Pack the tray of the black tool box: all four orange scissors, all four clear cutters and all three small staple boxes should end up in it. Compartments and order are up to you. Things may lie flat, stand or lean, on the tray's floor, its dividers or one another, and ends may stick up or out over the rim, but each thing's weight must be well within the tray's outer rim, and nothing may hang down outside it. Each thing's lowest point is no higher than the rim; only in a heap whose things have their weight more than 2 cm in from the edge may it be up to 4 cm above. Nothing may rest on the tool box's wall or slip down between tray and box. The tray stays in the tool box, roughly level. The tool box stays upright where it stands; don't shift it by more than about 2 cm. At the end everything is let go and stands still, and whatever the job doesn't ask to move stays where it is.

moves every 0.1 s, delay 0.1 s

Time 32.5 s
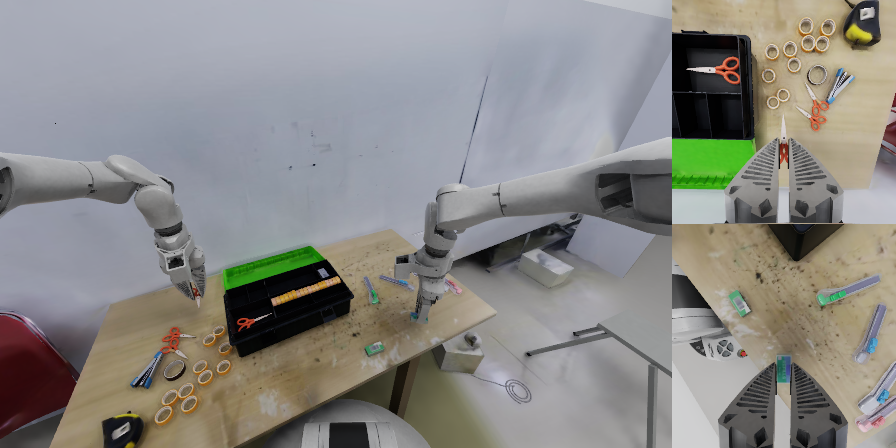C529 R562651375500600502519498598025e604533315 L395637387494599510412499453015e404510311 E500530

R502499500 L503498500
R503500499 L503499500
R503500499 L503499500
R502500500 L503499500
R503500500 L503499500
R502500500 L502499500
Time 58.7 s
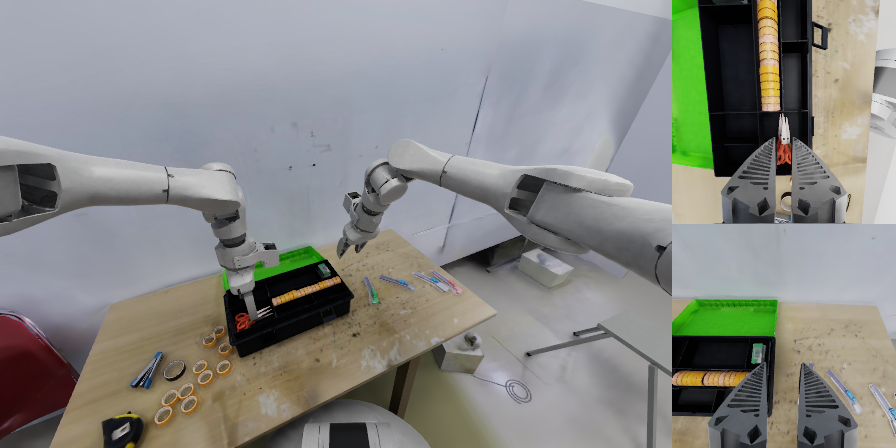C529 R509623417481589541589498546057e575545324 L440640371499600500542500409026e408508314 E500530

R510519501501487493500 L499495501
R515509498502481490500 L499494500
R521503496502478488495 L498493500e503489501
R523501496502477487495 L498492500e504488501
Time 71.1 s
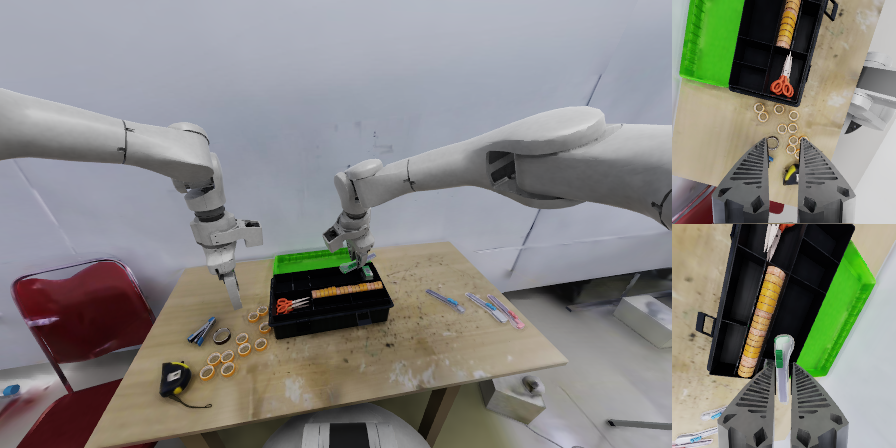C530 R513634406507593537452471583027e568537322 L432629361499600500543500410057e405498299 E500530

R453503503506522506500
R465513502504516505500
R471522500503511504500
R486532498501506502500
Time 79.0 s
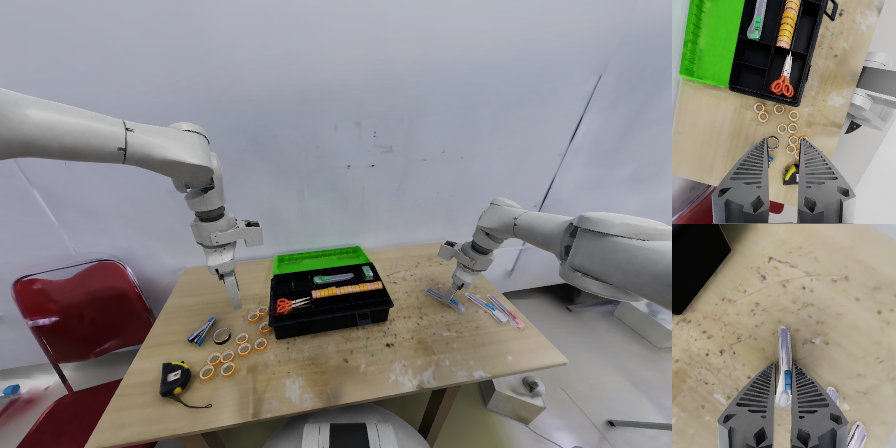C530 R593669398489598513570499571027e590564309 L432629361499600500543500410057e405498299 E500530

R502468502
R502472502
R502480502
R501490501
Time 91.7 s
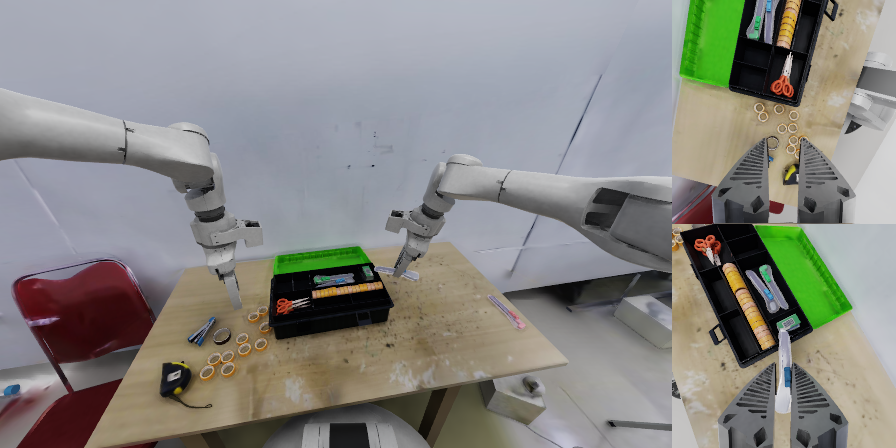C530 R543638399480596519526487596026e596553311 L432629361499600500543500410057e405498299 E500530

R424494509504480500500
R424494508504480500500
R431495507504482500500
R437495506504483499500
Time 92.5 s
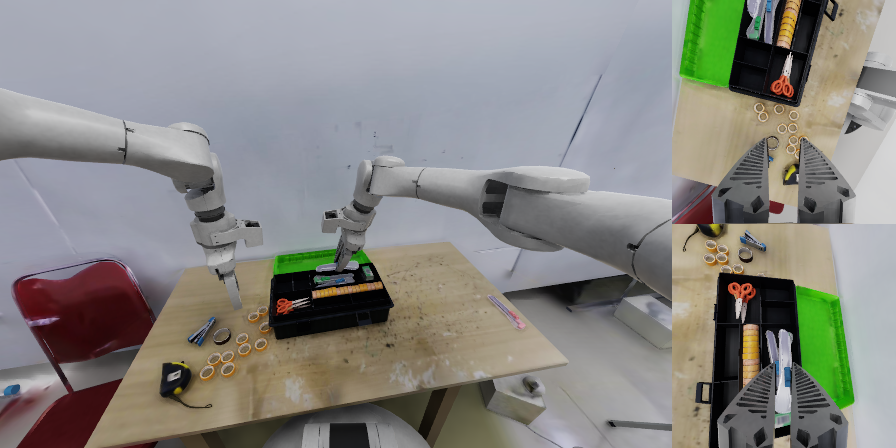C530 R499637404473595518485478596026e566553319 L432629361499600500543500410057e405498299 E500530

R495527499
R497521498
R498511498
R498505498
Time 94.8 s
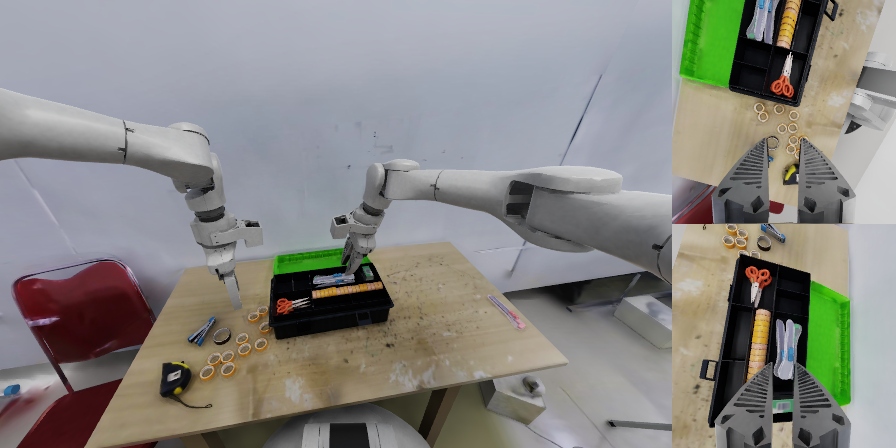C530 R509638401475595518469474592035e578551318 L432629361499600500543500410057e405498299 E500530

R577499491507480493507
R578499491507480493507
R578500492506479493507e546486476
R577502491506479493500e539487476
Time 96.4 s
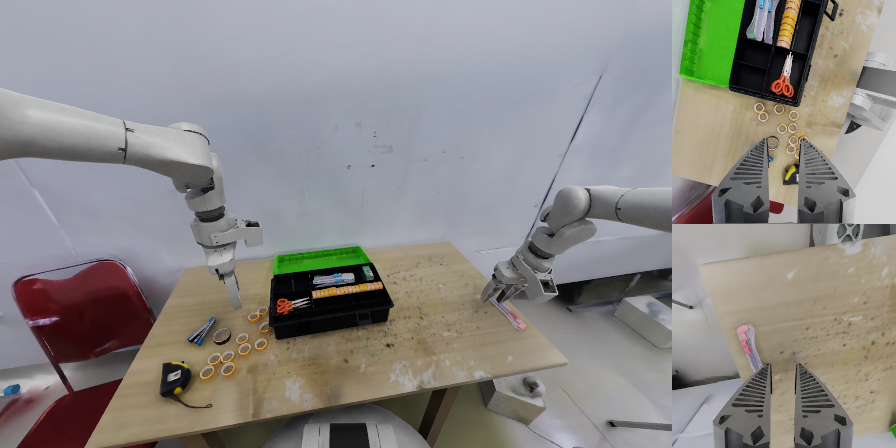C530 R627659388492596525400493493042e617548295 L432629361499600500543500410057e405498299 E500530

R533505501503491496500
R520504502502494498500
R510502502501497499500
R502501502
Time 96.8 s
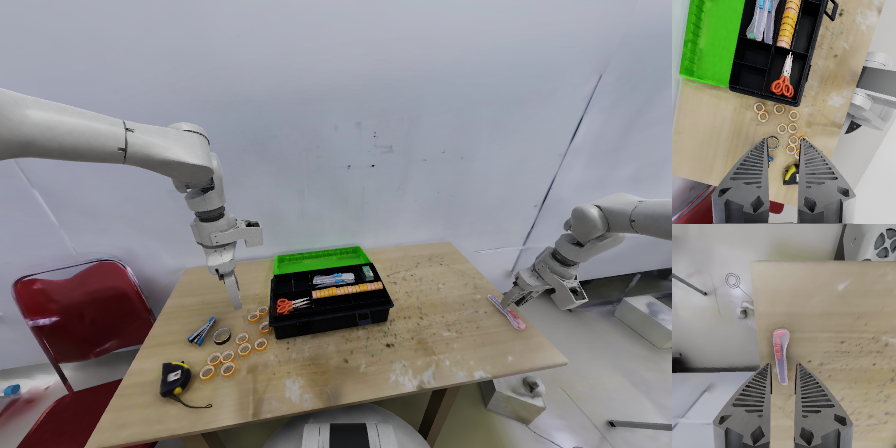C530 R640661387494596527402499481042e618549294 L432629361499600500543500410057e405498299 E500530

R498500503
R499500502
R500499502
R499500502
R500500502
hold
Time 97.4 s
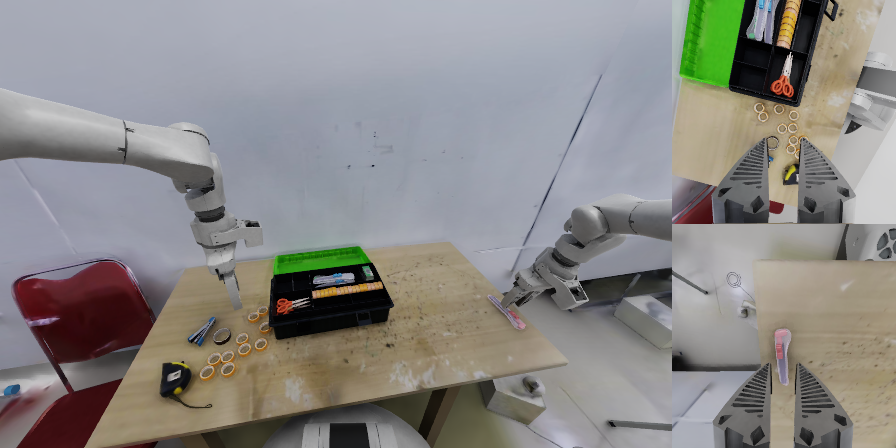C530 R640661387494596527402499480042e618550294 L432629361499600500543500410057e405498299 E500530

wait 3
R501507501500498500500
R503513502500496500500
R503519501
R501520500
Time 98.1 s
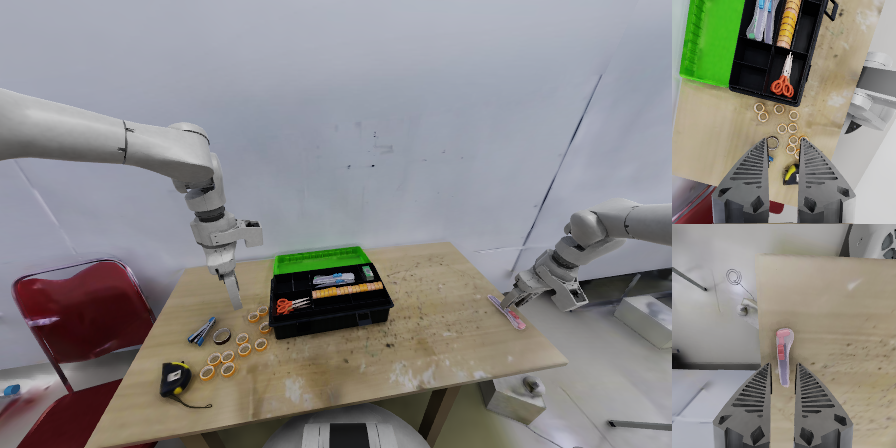C530 R641664388493596527403499478042e616552295 L432629361499600500543500410057e405498299 E500530

R499516499500500500496
R498510500
R499504501500500500494
R499502502500500500494
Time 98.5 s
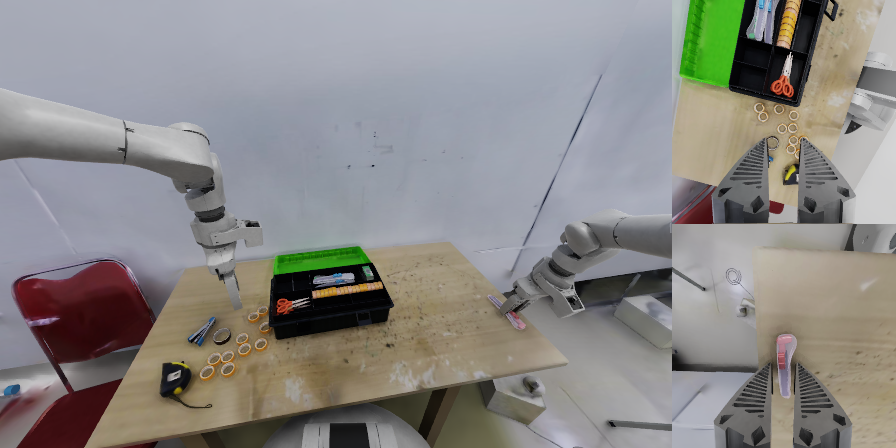C530 R641670388493596527403499477038e614555296 L432629361499600500543500410057e405498299 E500530

R498501502500500501494
R499500501500500501494
R500500501500500500494
R500500501500500499494
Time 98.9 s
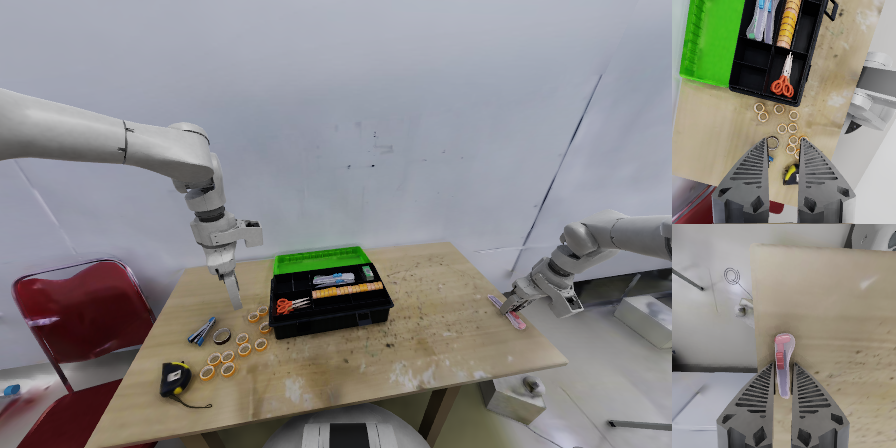C530 R641670388492596527403498477029e613556297 L432629361499600500543500410057e405498299 E500530

R500500501500500499494
R500499500500500500495
R500499499500500501495
R500493499500500500507
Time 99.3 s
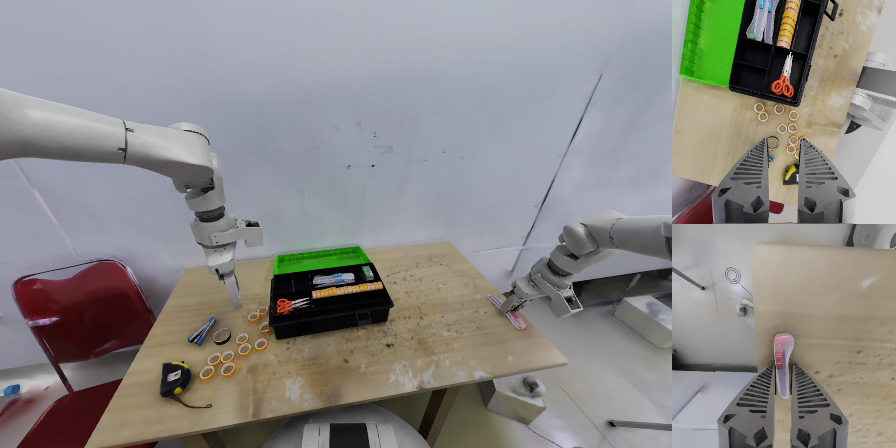C530 R640670388492596527403499477027e613556297 L432629361499600500543500410057e405498299 E500530

R502487500
R501476501
R502468500
R502473500
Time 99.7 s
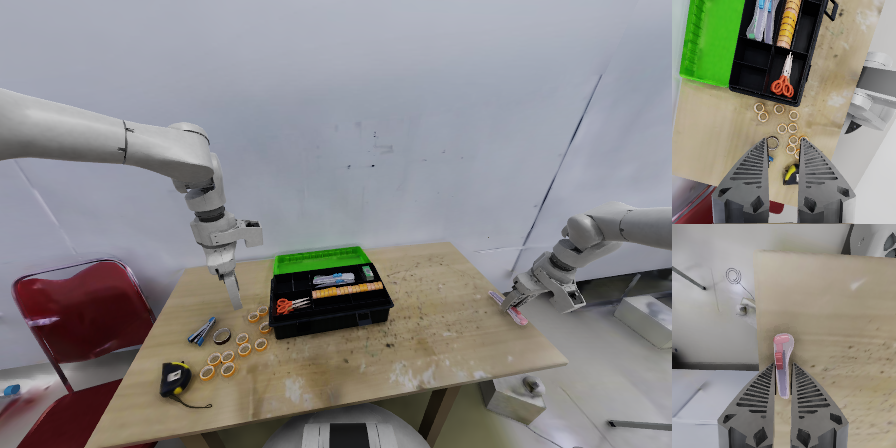C530 R640664388492596527403499477027e616552295 L432629361499600500543500410057e405498299 E500530

R503481501
R502492500
R501497499
R501500498
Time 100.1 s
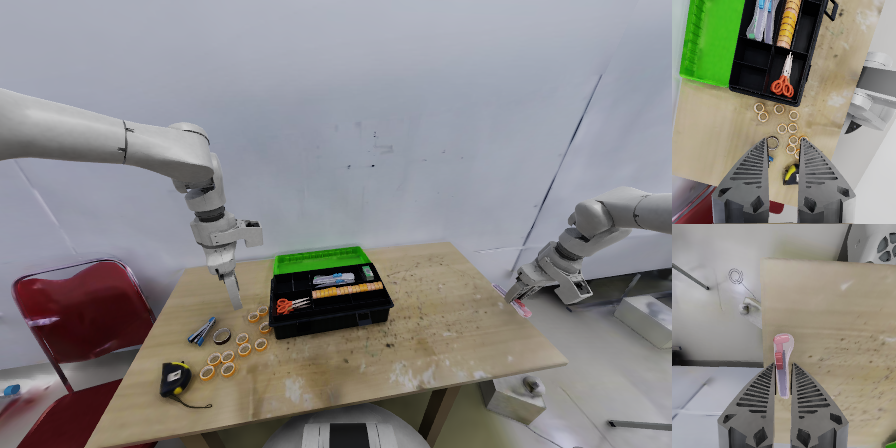C530 R640657389493596527403499477027e618548294 L432629361499600500543500410057e405498299 E500530

R502501498
R502501498
R501501498
hold
hold
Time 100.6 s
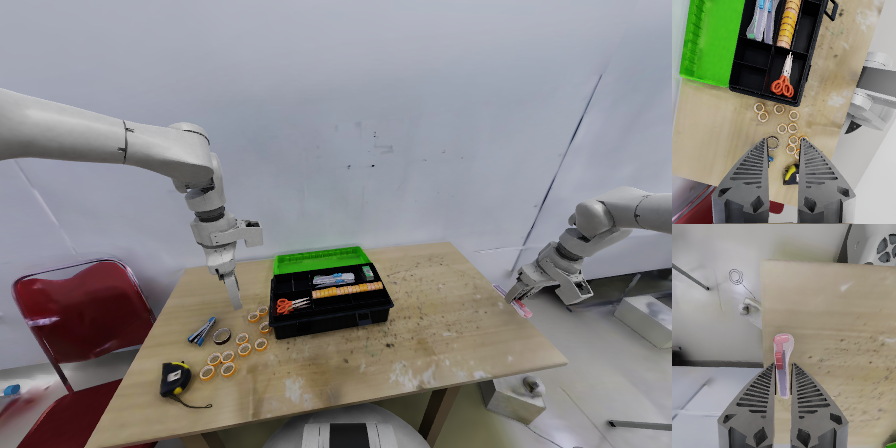C530 R641657388493596527403499477027e619547294 L432629361499600500543500410057e405498299 E500530

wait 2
R492498501500503501500
R483495502500506501500
R460489506500512503500
R445485507499516504500
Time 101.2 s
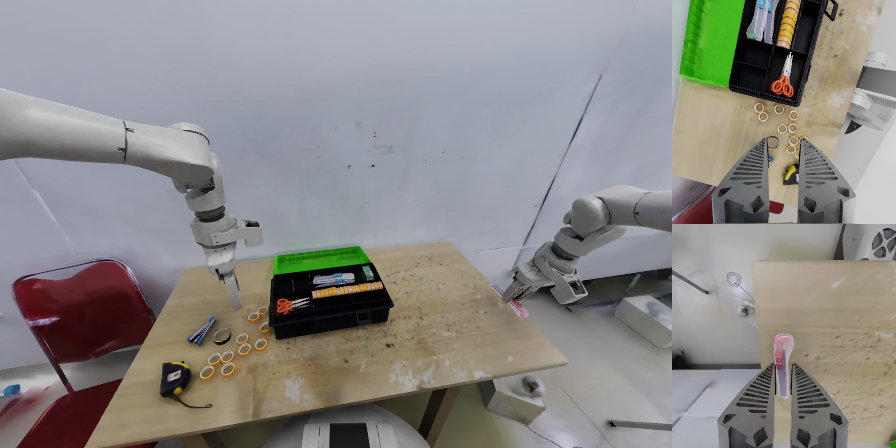C530 R636656389494596528401499484027e619547293 L432629361499600500543500410057e405498299 E500530

R433483505499519505500
R435485504499519504500
R454491500498514503500
R447488504499516503500
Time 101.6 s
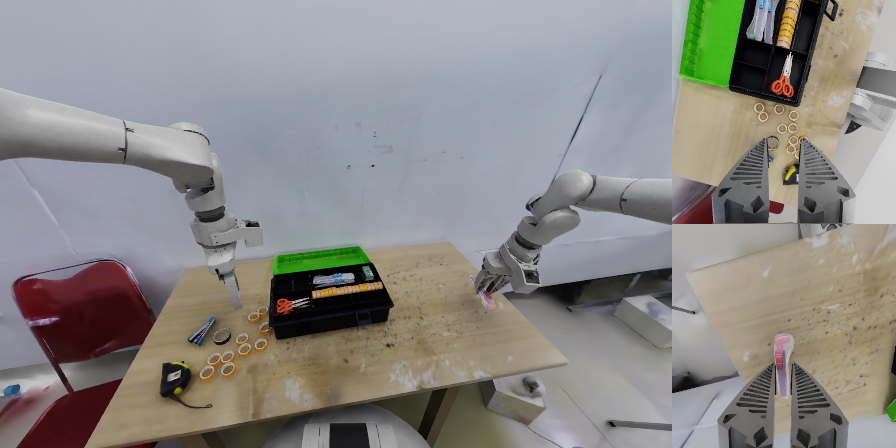C530 R614650390496596528401493508027e619546294 L432629361499600500543500410057e405498299 E500530

R434484509500520503500
R423482510501522504500
R424482510501522505500
R424482510501522505500e482510518
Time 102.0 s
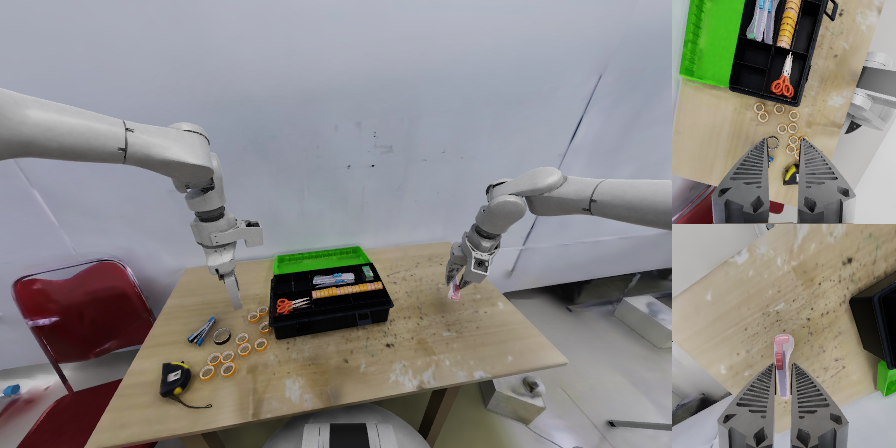C530 R589644392500596528407489536027e617547296 L432629361499600500543500410057e405498299 E500530

R423483510501523505500e475510524
R420491506500523505500
R419493507501523505500
R417495508501523505500
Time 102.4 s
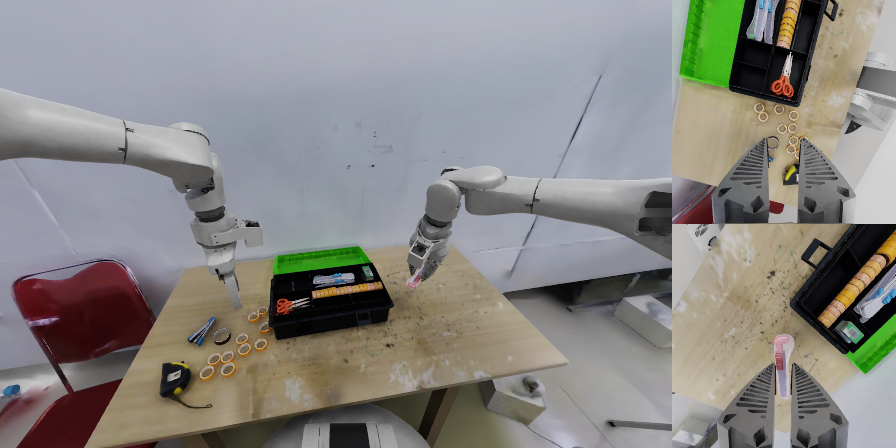C530 R560637395504596529425484564027e606550305 L432629361499600500543500410057e405498299 E500530

R417497506501523506500e442502534
R416498507502523506500e434498531
R419494511503523505500
R420494509503522504500
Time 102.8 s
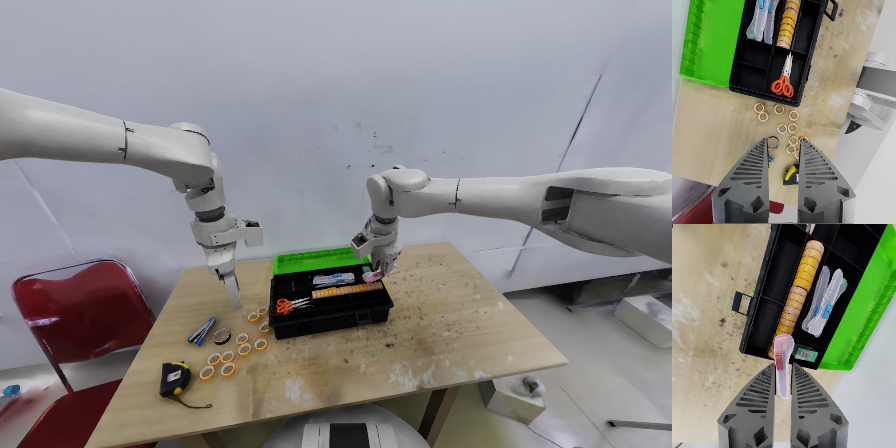C530 R530637397507596529452478585027e584552316 L432629361499600500543500410057e405498299 E500530

R423496504501521505500
R436499501501516504500e425496501
R449501500501513503500e437493495
R467507504502509502500
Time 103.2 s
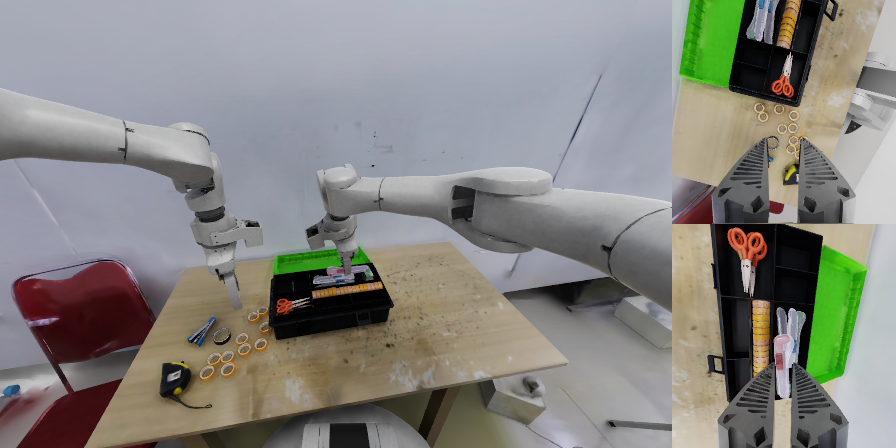C530 R505636399509595528477474594027e555553319 L432629361499600500543500410057e405498299 E500530

R477517502501505502500
R488523497
R492521496
R495513497
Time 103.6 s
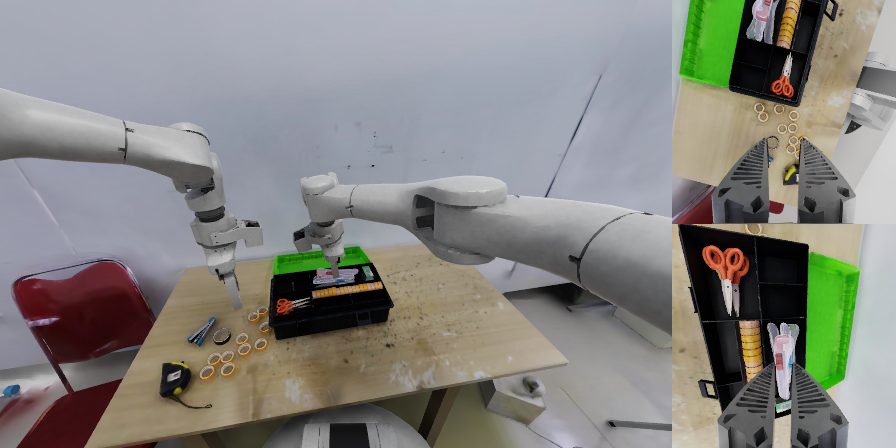C530 R498641401510595530483472595027e542554315 L432629361499600500543500410057e405498299 E500530

R496506497e497498500
R496502498e498496501
R498498501
R498499500
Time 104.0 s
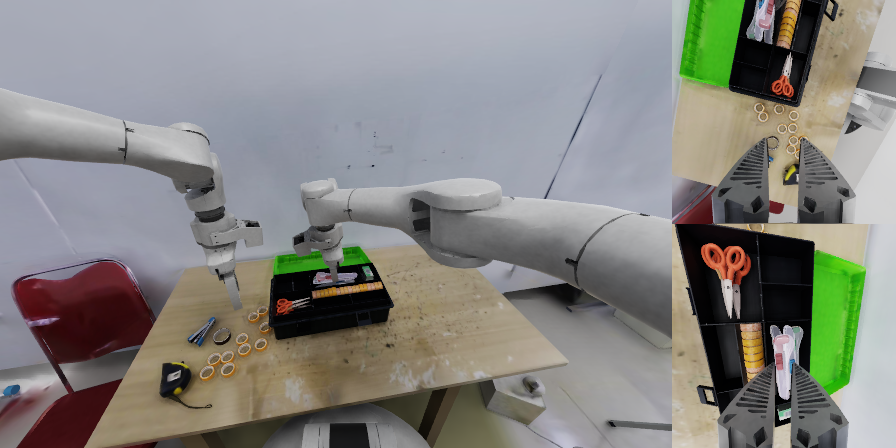C530 R497644400510595529483473595027e541555315 L432629361499600500543500410057e405498299 E500530

hold
hold
hold
R500500500500501500514
R500500500500501500508
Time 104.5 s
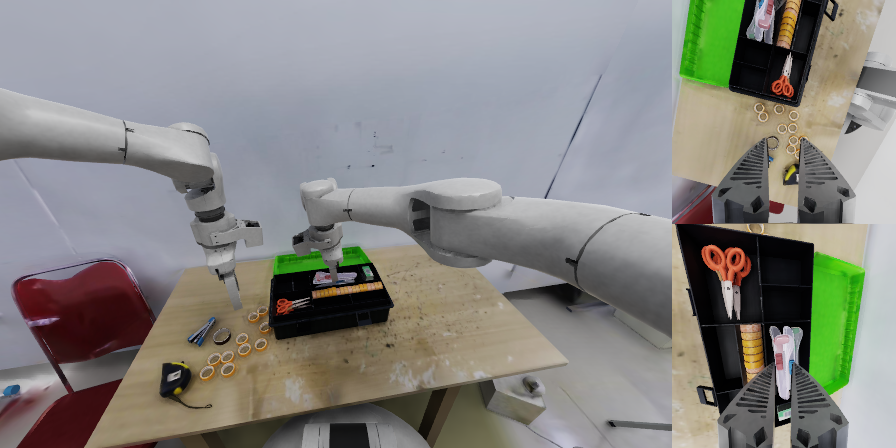C530 R497644400510595529483473595028e541555315 L432629361499600500543500410057e405498299 E500530

hold
hold
hold
hold
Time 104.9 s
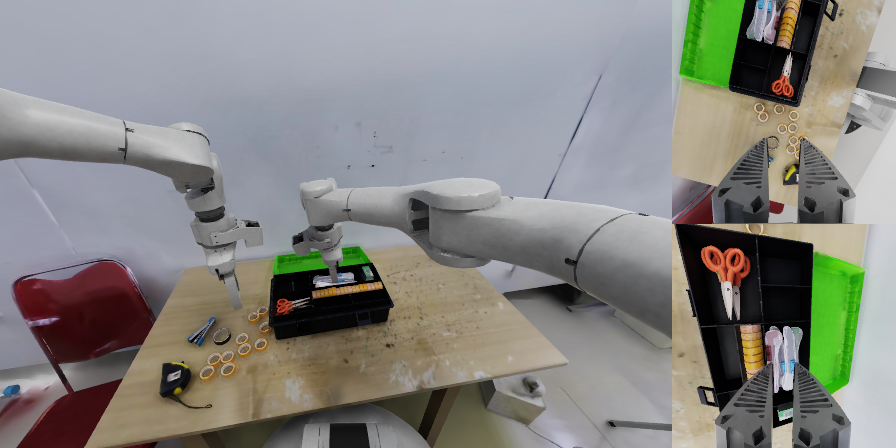C530 R497644400510595529484473595035e541554315 L432629361499600500543500410057e405498299 E500530

R500493499
R499485498
R506479496
R513476495
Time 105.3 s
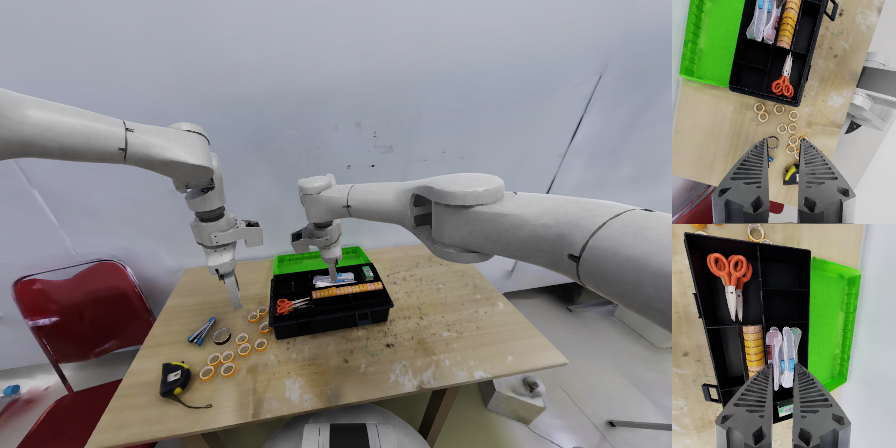C530 R496640399509595529484473595035e543552316 L432629361499600500543500410057e405498299 E500530

R525478494500500500512
R532480493500500500512e545473514
R539481491500501499518e548470511
R541475496502501499512
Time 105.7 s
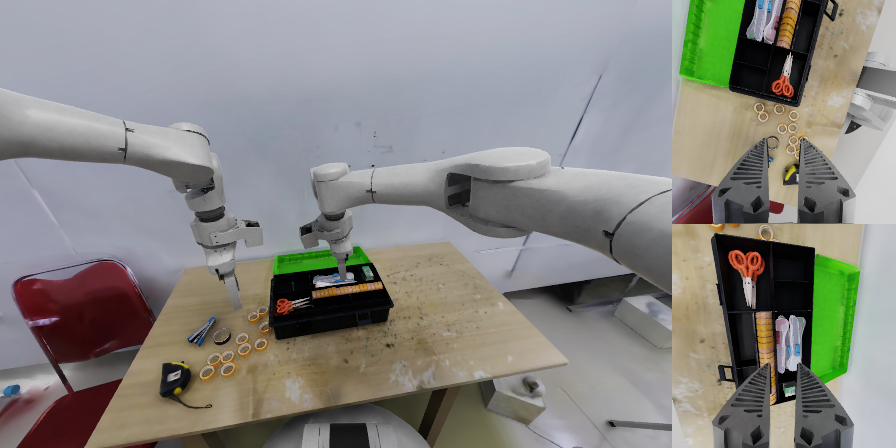C530 R505633395509596528483474595047e557546321 L432629361499600500543500410057e405498299 E500530

R531482496501500500510
R523490497500500500506
R512496498e510488501
R506499499e503491501
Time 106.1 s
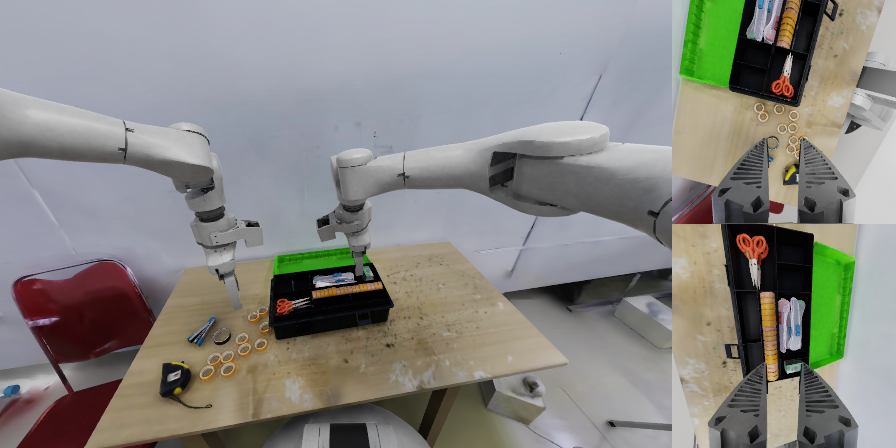C530 R515627393509595529483473595058e569539322 L432629361499600500543500410057e405498299 E500530

R501497503
hold
hold
hold
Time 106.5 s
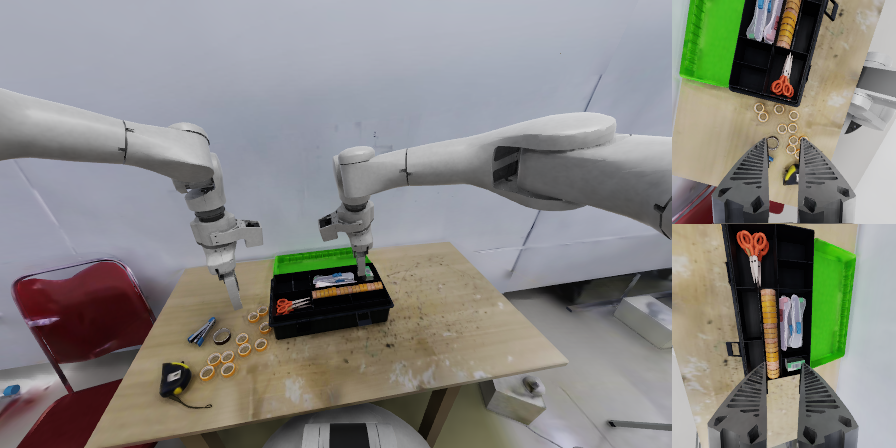C530 R516626393510595529484473595059e570537322 L432629361499600500543500410057e405498299 E500530

hold
hold
hold
hold
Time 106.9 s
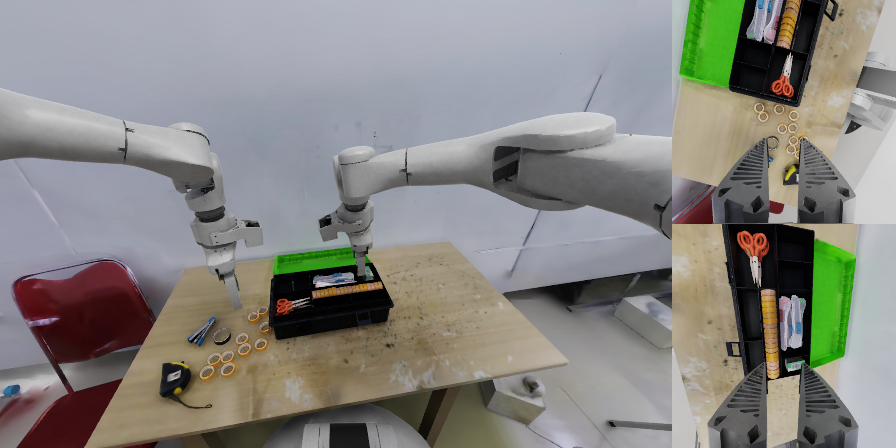C530 R516626393509595529483473595059e570537322 L432629361499600500543500410057e405498299 E500530

hold
hold
hold
hold
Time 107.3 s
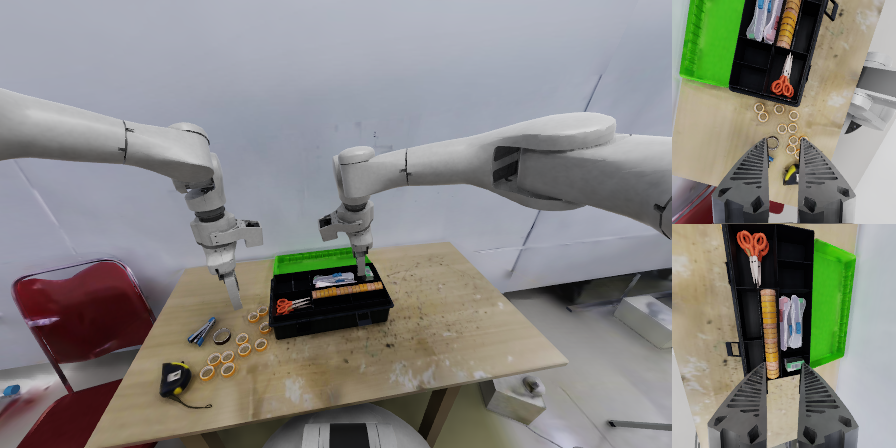C530 R516626393510595529483473595059e570537322 L432629361499600500543500410057e405498299 E500530

hold
hold
hold
hold
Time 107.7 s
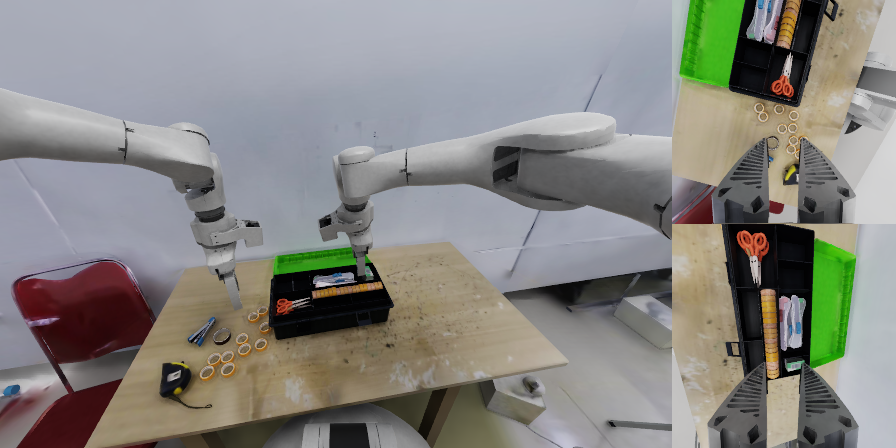C530 R516626393510595529483473595059e570537322 L432629361499600500543500410057e405498299 E500530

done
